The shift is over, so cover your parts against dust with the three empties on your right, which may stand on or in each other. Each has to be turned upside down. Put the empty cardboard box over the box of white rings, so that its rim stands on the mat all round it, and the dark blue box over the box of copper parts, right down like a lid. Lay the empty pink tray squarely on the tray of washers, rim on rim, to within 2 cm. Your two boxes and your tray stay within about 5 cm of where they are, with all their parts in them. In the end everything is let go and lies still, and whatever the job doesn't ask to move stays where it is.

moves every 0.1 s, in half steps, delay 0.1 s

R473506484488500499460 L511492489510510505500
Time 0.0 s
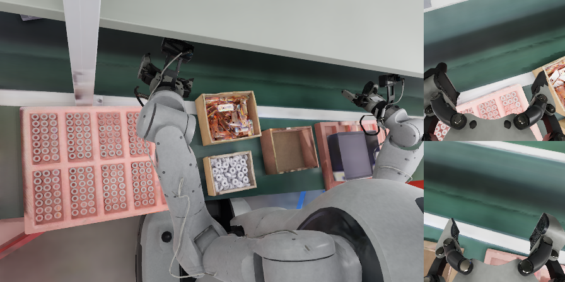C564 R710667344474556579594498533121e715664226 L541670329514562577598501481121e562661215

R445512467476498498460 L520484478519522510500
R410512452468496497460 L527478460527532512500
R393516441460496497462e518494526 L532472453533538515500e466478409
R383516436462492497474e580472533 L534474449535540517500e461474410
R393518435464490493487 L537480445532540521500
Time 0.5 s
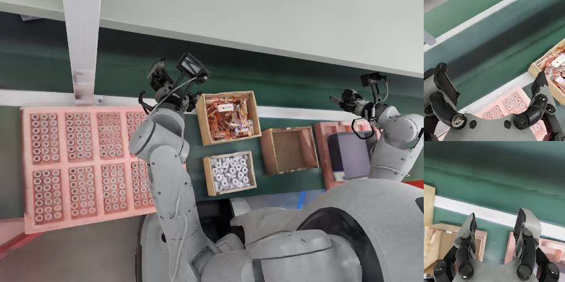C564 R691672333474576560594507532059e717662230 L548663323531544584589519458121e559658202

R405526432471492489500 L538476449533540519500
R415528433477492488500e591432566 L540476451532542521500e424444431
R416530429487492491500e548458544 L548482452532544523500e422440445
R428530430495494490500 L554482452532544523500
R424534425502494496500 L558482457532544525500
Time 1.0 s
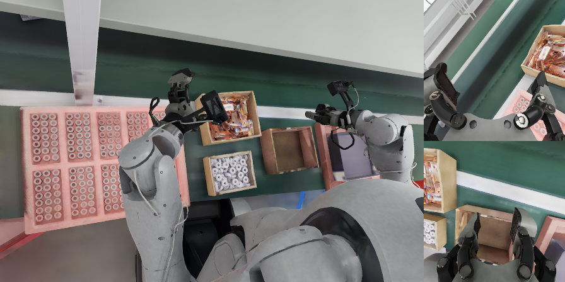C564 R667679315477588541594509534052e737651240 L559654311556524580563551441121e544647187

R422534423508494499500 L559480463532542525500e417430489
R425540415510496499500e490512477 L563480465530542527500e419432503
R425540415514494497500e485516469 L569484464528542528500
R440536427512494497500 L573476470532542529500
R444530431508496501500 L572474474532542529500
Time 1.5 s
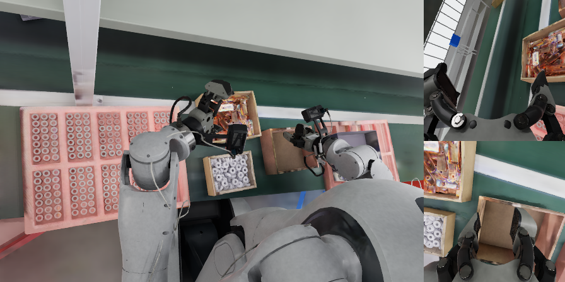C564 R650688298479584551593501537052e734654235 L575648303577519561524580444121e527633187

R462522453508498501500 L574472476534540529500
R471518463504496500500e467522439 L574472478534540529500
R487510483e467520439 L566474480528536524500
R493508487 L556478483524530522500
L539484487517520515500
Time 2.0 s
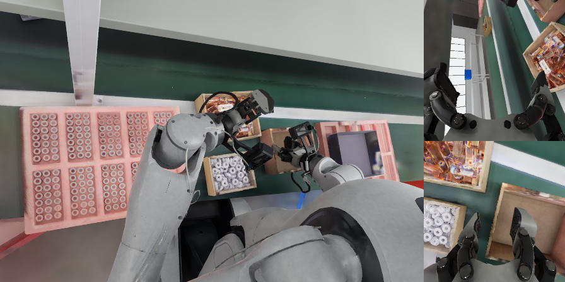C564 R643692289478581555592499539052e728658224 L592641298589526538487594467121e517627196

Re482506474 L529488490513514511500
Re482506476 L514494495508508505500
L506496499
hold
hold
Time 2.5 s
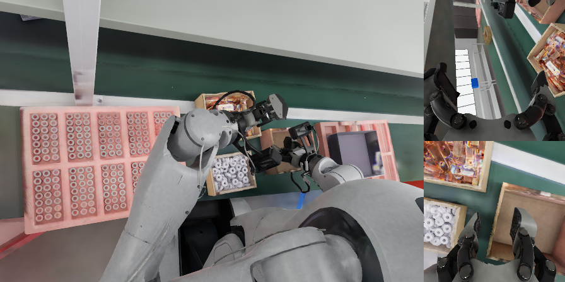C564 R643692289478581555592499538052e726659221 L597639296590529533479595476121e515626201

hold
hold
hold
hold
hold
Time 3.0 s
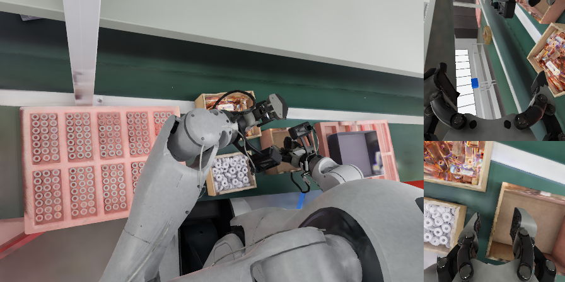C564 R643692289478581555592499539052e725659220 L597639296590529533478595476121e515626201

hold
R502508498500510500500
R504518496500518500500
R501544492498518500500e460508446
R498560496498516500500e455506434
R499560494494510501500
R498550498
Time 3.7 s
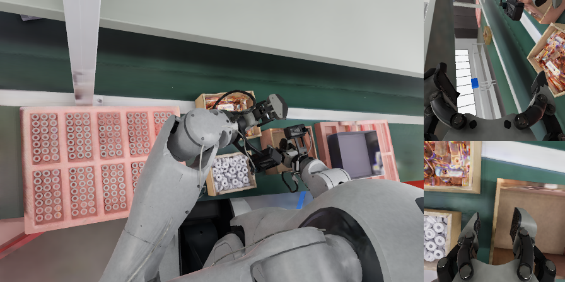C564 R644701290486581557596498526052e719661212 L597639296590529533479595476121e515626201

R500534504e484500477
R500524502e480500474
R500512498500502500460
R500506498500500500460
R500502498500500500460
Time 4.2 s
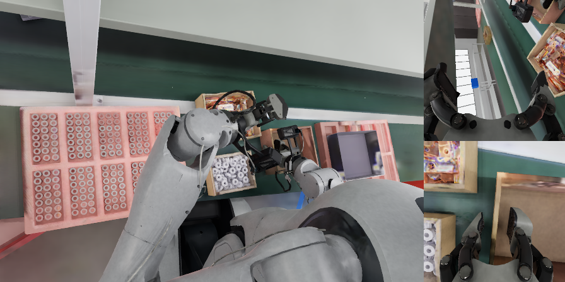C564 R643707290486581557597498526030e716661208 L597639296590529533479595476121e515626201

R500500498500500500479
R500500498500500500493
R500500498498500500493
R500500500498500500493
hold
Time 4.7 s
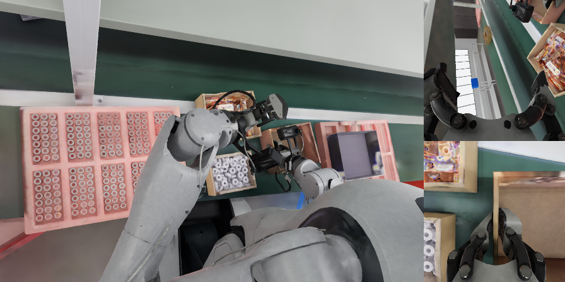C564 R643707290486581557597498526007e716661208 L597639296590529533479595476121e515626201

hold
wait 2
R502474504
R503446510
R505412533511498507493
R506396549521496514493e508498499
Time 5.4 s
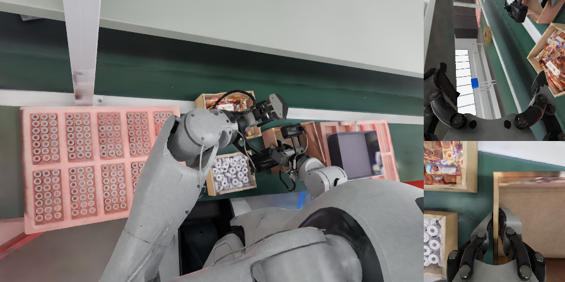C564 R644701291486581556597499526007e717661209 L597639296590529533479595476121e515626201

R516408568536494525493e542480479
R521426580547492536493
R537444579549494536493
R537448579549494536493
R542442578541502540493
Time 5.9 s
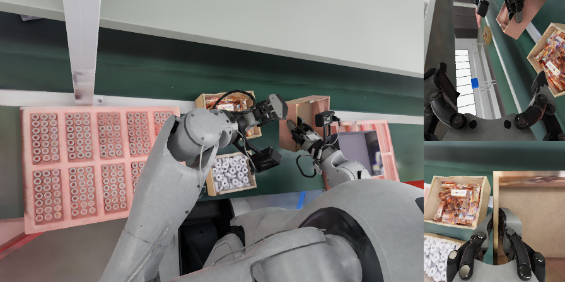C564 R646678310461546579592517536007e726656205 L597639296590529533479595476121e515626201

R548432578534510545493
R548412572524520552493
R549408564509526555493
R544400552497528556493
R542394544491528557493
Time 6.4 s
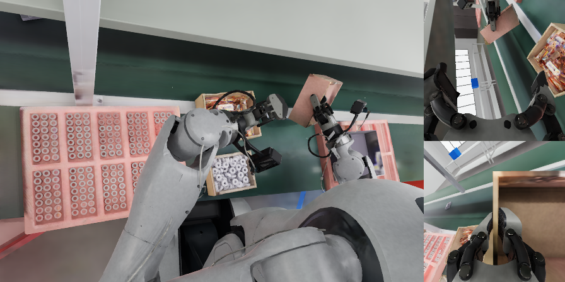C564 R657658328461511591582550529007e723656202 L597639296590529533479595476121e515626201

R539404531489520561493
R536416523489514563493e418520497
R533440511493504562493e429510488
R528454502497496564493
R526480496497488562493
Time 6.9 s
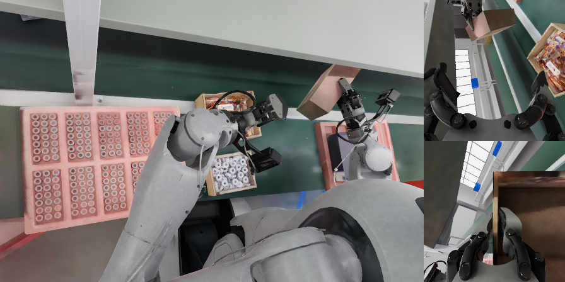C564 R666638333466501594544589514007e706661201 L597639296590529533479595476121e515626201

R523490492501484560493
R523506488503480558493
R519512486505476557493
R517522483505474555493
R512522481507474555493
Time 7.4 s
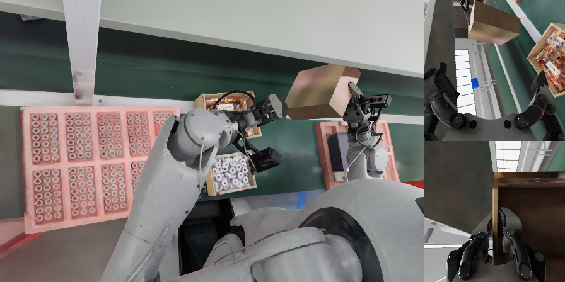C564 R670635330453476585486597520007e700661199 L597639296590529533479595476121e515626201

R509526483508472553493
R506526482510472553493
R504526482508472553493e481512535
R498526482505470555493
R491522485505470557493
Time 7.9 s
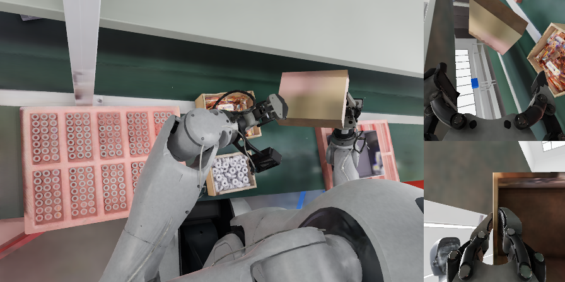C564 R673640323453444568436575517007e697663204 L597639296590529533479595476121e515626201

R485522487503468556493
R471518489497466556493
R461514491493466554493
R436506497486464551493
R417502503478462546493
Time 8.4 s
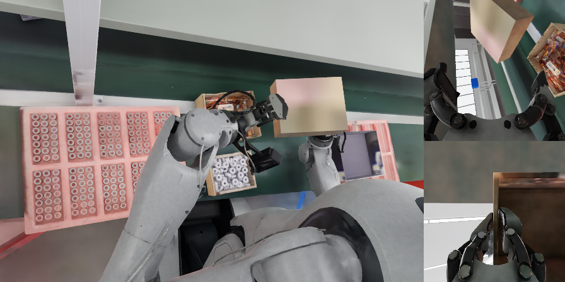C564 R667645320468425557406534492007e690664212 L597639296590529533479595476121e515626201

R415494503477466536493
R421492505478472528493
R442492503484480521493e491496491
R458492500489486515493e502500496
R478496498496492506493
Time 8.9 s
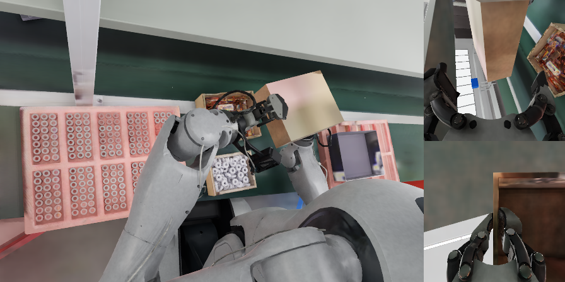C564 R650645322474428564406503465007e682663211 L597639296590529533479595476121e515626201

R492496497
hold
hold
L514506503500500500493
L530512505500500500493
L545516508500502500495
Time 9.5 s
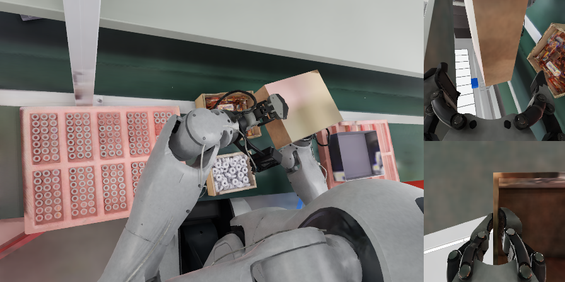C564 R648645322473428564407501463007e683663211 L599640297590529533478595476117e515626202

L555516511
L547512510
L535508509
L523506508
L518504506
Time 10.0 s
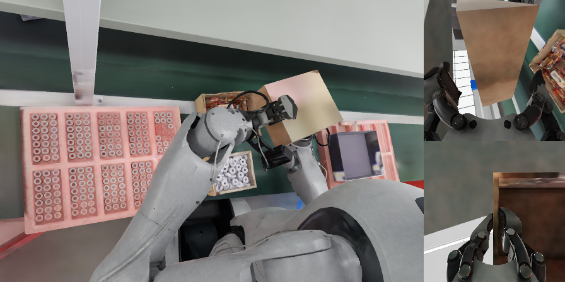C564 R648645322473428564407501463007e683663211 L609644299590529532478595476114e517631208

L510502503500500498460
L504500502500500498460
L500500502502500500460
L502498500502500500460
R496504500 L502496500502500498460
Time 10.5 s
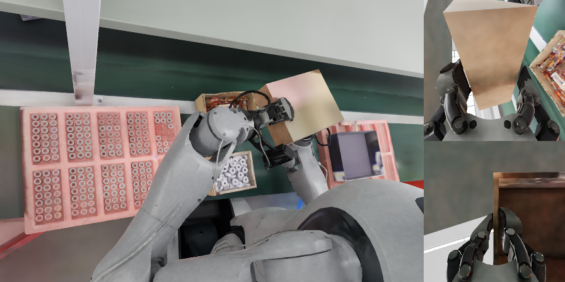C564 R648644322474428564407501463007e683663211 L611645300590529532478595476078e518633209

R496504500 L502496500500500498460
R496504500 L502496500500500500460
R496502500 L502496500
R496502500 L502496500
R496502498 L502496500
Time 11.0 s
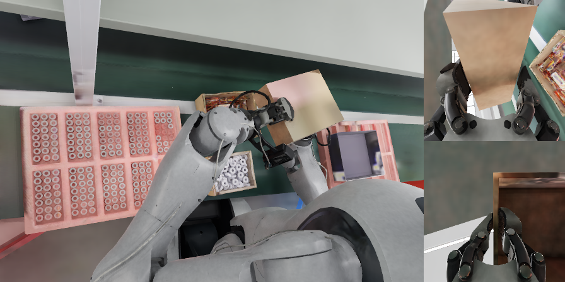C564 R648645322474428564407501463007e683663211 L611645300590529532478594476078e518633210

R496502498 L502496500
R496502500 L502496500
R496502500 L502496500
R496502498 L502496500
R496502498 L502496498
R496502500 L502496498
R496502500 L502496500
R496502500 L502496500
R496502498 L502496500
R496502498 L502496498
R496502498498498498539 L502496498
R496502500498498498539
R500502500500500500531
R504500502500502500511
R504500502
hold
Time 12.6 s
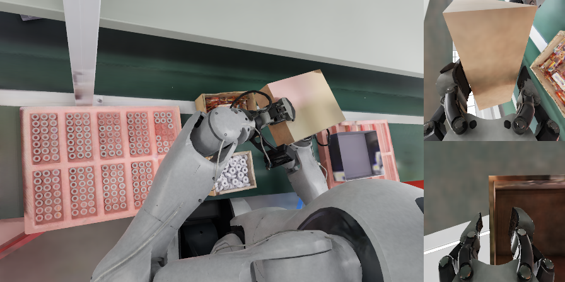C564 R647645322472428564407502462045e683663210 L611644300590529532478595476077e518633210

hold
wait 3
R507520483
R515540465
R530560458498504482500
R542562457497510464500
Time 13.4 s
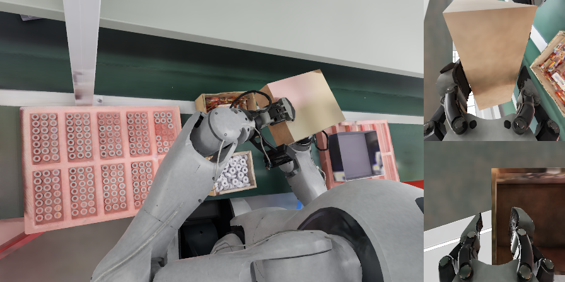C564 R650649318472429564407503463045e685663208 L611644300590529532478595476077e517632209

R551544472496516448500 L486518481502504502490
R549526486497518440500 L471536461504506504490
R551512492499518438500 L453560438503510510490
R549510494497518438500 L444572423503512512490
R549508494499518438500 L444580423501512512490
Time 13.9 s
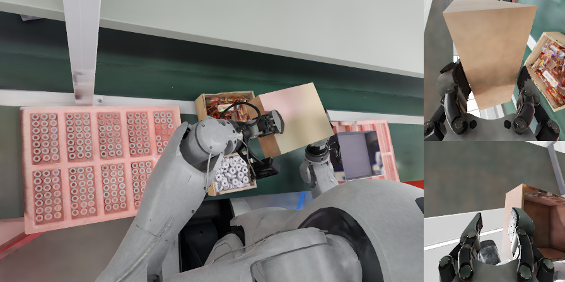C564 R662657313453450572415547477045e699660197 L605651291591530528474595482077e515626201

R550508496499516438500 L448582425499510512490
R552512498501514436500 L456584432501510510490
R552512500504510434500 L461584435501510510490
R554514503503506436500 L467584441499508508490
R556516505503504436500 L473584445501508508490
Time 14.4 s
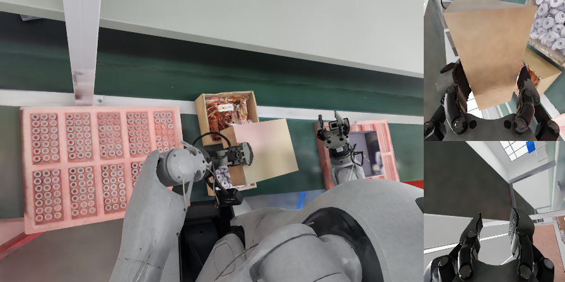C564 R674660313442480579452587487045e713653188 L594671273590538520463592489077e514618190

R557520509504502434500 L478574452499506506490e498490496
R557522509506498434500 L483560458500506504490e496490502
R559524511506492434500 L487546469500504504490
R561526513504490434500 L492534479498502504490
R563526515506488434500e560478525 L497516490
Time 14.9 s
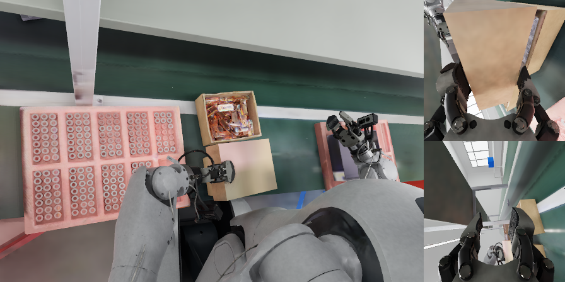C564 R688666316439512578508599491045e728647189 L589686264589542516459591493077e515616189

R561528515505484436500e558478529 L500506496
R561530513503484438500 Le489488511
R563530509503484436500 Le487486513
R558532499503484436500 L498502496
R553532490501486436500
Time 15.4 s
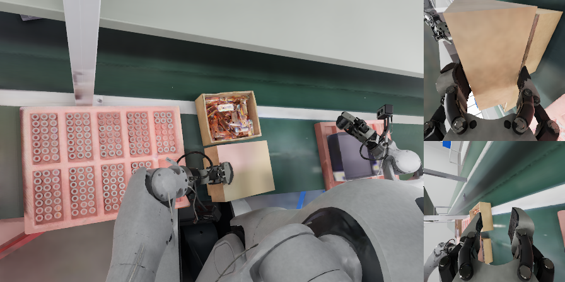C564 R702673318446543572562578500045e742639195 L589688263589543515458590493077e514615190

R546534476499486436500
R541532463499486436500
R533534439497488436500e507456462
R525536420495490437500e496452450 Le489488513
R515532421496494450500 Le489486515
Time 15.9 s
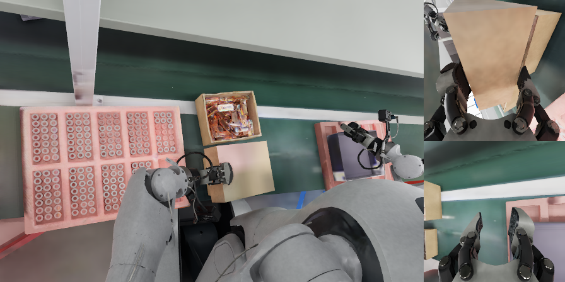C564 R714683309472569567595529510045e749628192 L588688263589543516458590493077e513615190

R508528428496496457500
R505522442495496469500
R500516458496496480500
R502510478499500490500
R497504492
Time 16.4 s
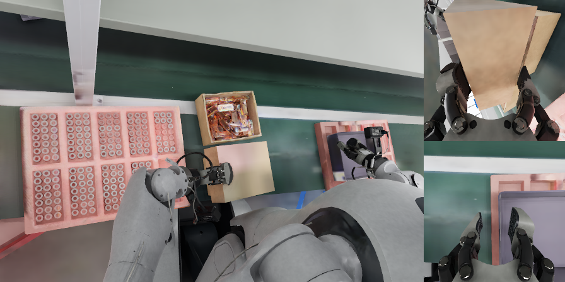C564 R716688296492575565599499513045e748619184 L588688263589543515458590492077e512614191

hold
hold
hold
L512504501500500504490
L524506504499500508490
L524518504
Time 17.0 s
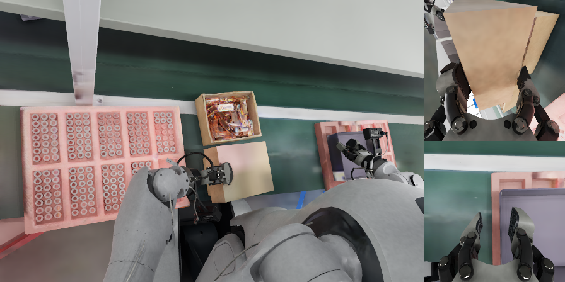C564 R716689295493576565599499513045e748619183 L589689263588545515456589491077e512614192

L514532503
L504544502e505522514
L502542502e502520518
L498538500
L500530502
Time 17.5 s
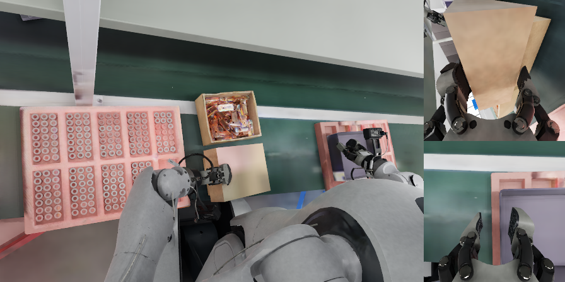C564 R716689295493576565599499512045e748619183 L592698263588546515455589492077e513619194

L502522502
L502514502e495502514
L502506502e493494515
hold
hold
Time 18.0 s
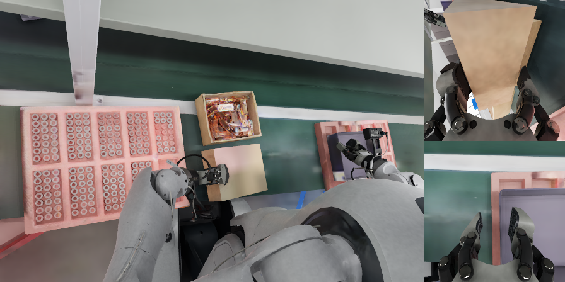C564 R716689295493576565599499512045e748619183 L592702263588546515455589492077e514621196

hold
hold
R508504475 L498500502500500500514
R514508449 L498500502500500500506
R522530434 L506500501500500504517
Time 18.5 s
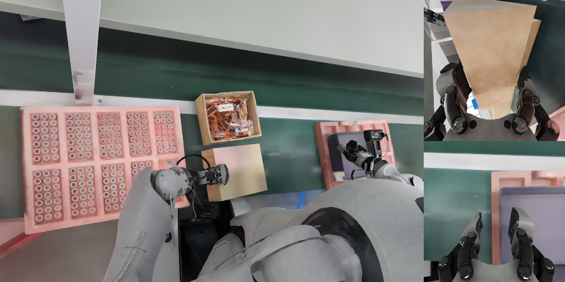C564 R717689292492575566599499513045e747617181 L592702263588546515455589492081e514621196

R522546434 L514500501499500508511
R516556459e472506476 L518506502499500510520e488490519
R505556486e484532497 L516514501497500512515e488492523
R501538506 L512514499497502512515
R499526506 L514512501499502510509
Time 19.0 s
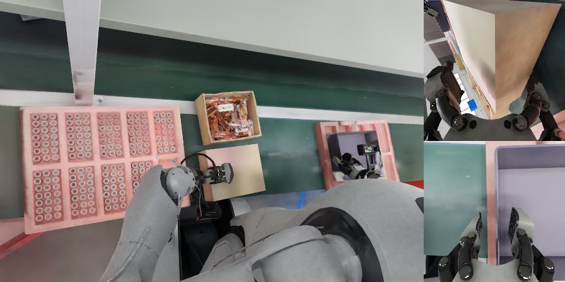C564 R720699283493576565599499512045e741615174 L594705263583554515447584490108e512619199

R500514504500498500460 L500500500500500504505
R502506500500498500460 L486488497e480466520
R502502500500500500467 L468474493e468436527
R502502500500500500487 L459464490
L454438494
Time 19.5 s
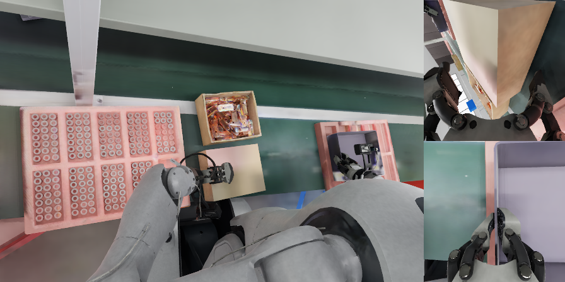C564 R719701284492575565599499513003e741617175 L591702263582556515445583490114e508611205

L450416498500500498500
L468402521501496490506
L485402539497494486506
L497398554498490482500
L503400562500488480500
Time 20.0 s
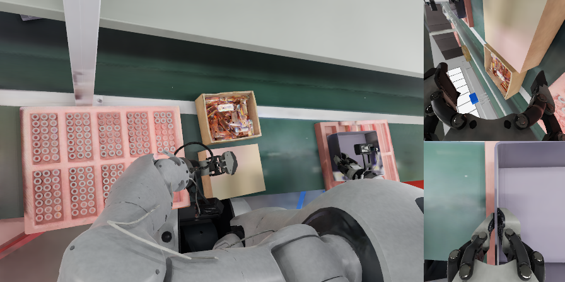C564 R720702284492575565599499513003e741617175 L583678270586547520455588487119e504580223

L517404564502488478500
L525408562502488480500
L535410559502490480500
L543412558504492480500
L542426546504492482500
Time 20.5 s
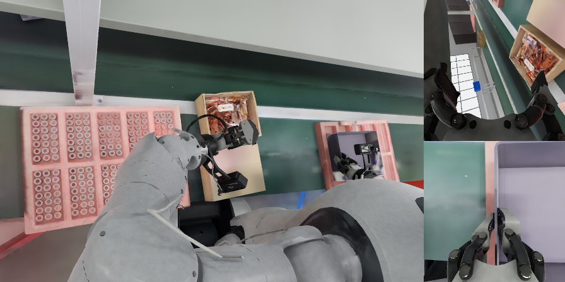C564 R720702284492575565599499513003e741617175 L588654286590531530474595482120e507569228

L537438537501494484500
L528456526501496490500
L520466520503496492500
L511482511
L506494502
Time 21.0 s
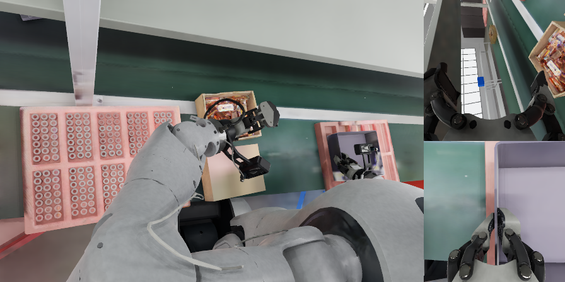C564 R720702284492575565599499513003e741617175 L595642294591521535484597482120e506570226

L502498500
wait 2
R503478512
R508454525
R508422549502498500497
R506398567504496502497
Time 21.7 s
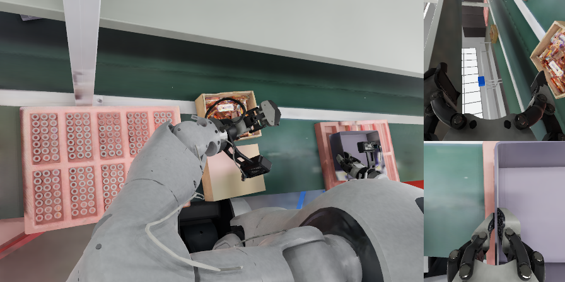C564 R721698286492577563599501512003e742617177 L595642294591521536485597483120e506570226

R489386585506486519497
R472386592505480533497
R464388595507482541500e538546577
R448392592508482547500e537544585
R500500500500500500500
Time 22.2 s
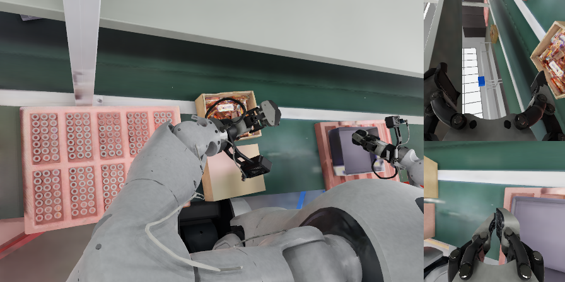C564 R714673303463571559593530523000e750623188 L595642294591521536485597483120e506570226

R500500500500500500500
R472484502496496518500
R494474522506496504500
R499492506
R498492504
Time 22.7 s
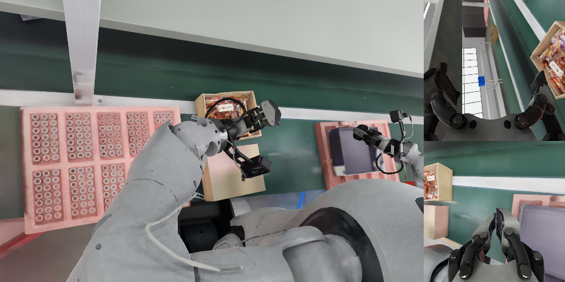C564 R712671305458570558591535523000e751625191 L596642294591521536485597483120e506570226

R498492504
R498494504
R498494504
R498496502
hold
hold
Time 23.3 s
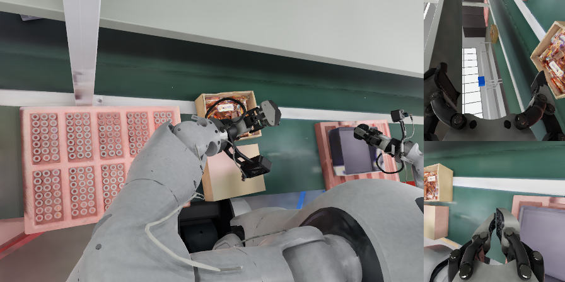C564 R712670305458569559591535524000e751625191 L596642294591521536485597483120e506570226

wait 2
R509518485503504490540
R519534469504508478540
R524556448501514470536
R531568436501516464517
R526574434501514470506
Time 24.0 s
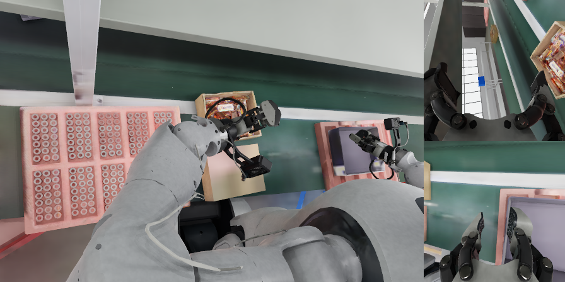C564 R718678300476573564597515519042e746623184 L596642294591521536485597483120e506570226

R519574441500514474500
R511572461499510484500
R498568476496504496500e483516493
R505560486e488522501
R500548496
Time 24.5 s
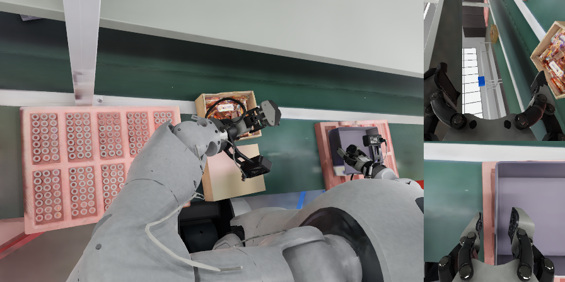C564 R721695291494575566599497512045e740621176 L596642294591521536485597483120e506570226

R500536498
R500528498
R502516498500500500460
R502508498500502500460
R502504498500502500467
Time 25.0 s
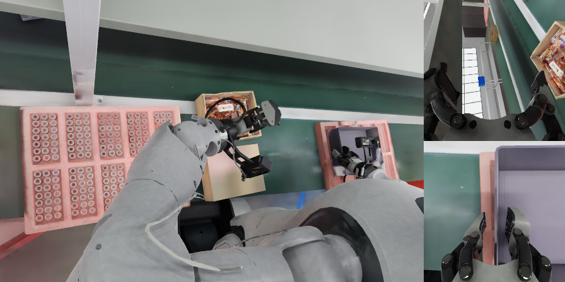C564 R721701291494575566599498512023e740624177 L596642294591521536485597483120e506570226

R502502498500500500486
R502502498
R502502498
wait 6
R502482504
R503462508
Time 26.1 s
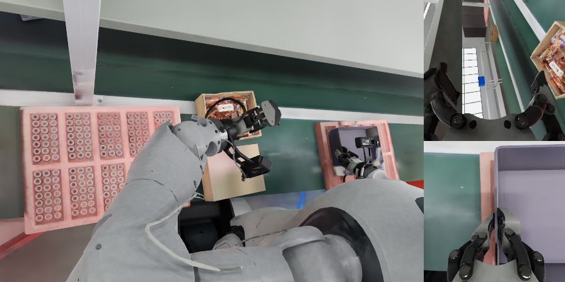C564 R722701290494575566599498512003e740624177 L596642294591521536485597483120e506570226

R502434520
R502416528
R510402545501492510497
R519396558500486520497
R526386574503484532497e539526560
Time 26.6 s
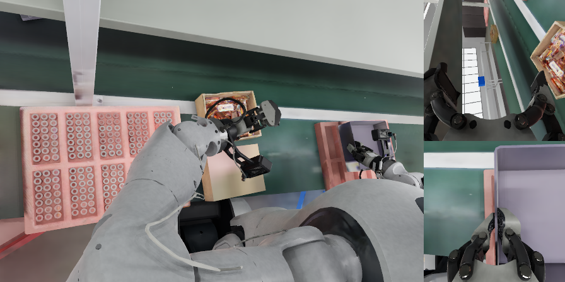C564 R723685295487577563599506514003e743623180 L596642294591521536485597483120e506570226

R519386578500482544497e549526580
R478388566500488550497
R433396551497496554497
R399414528495500554497
R388426517494502552497
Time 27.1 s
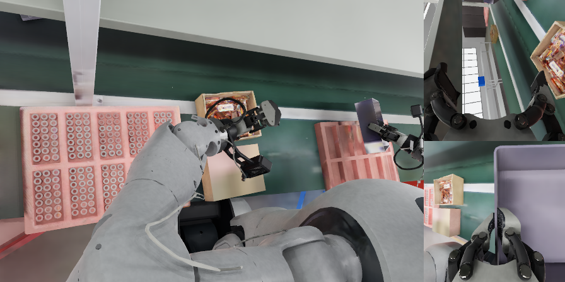C564 R716658308449563558584550520003e751628194 L596642294591521536485597483120e506570226

R375430507494502552497
R373432505493504554497e480544518
R385438502495504558497e467554511
R397440503497502562497
R421450505497502564497
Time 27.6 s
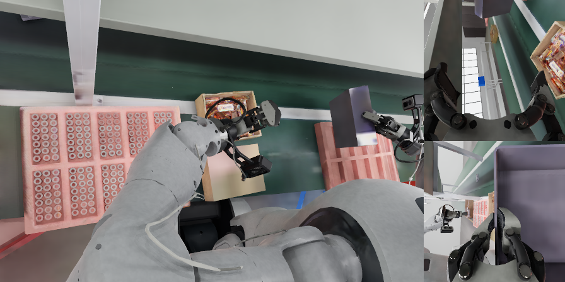C564 R689642311426535558550586511003e747636199 L596642294591521536485597483120e506570226

R437456505498502566497
R463464507500502566497
R477468508500500566497
R495476512502500566497e425554504
R505480510505500565497e421552507
